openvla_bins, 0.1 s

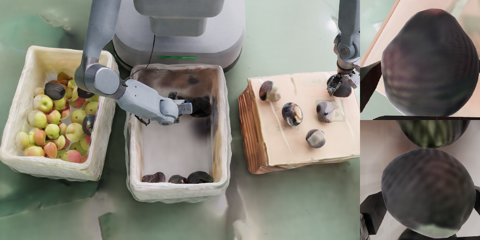R -16 -58 2007, 12 -9 99, 8 99 8, 87. L 647 -129 1870, 15 45 88, -74 64 -20, 101. Camera 1924, 2 -34 -94

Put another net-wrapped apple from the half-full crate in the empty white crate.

128 129 130 128 128 128 190 128 128 128 128 128 128 254
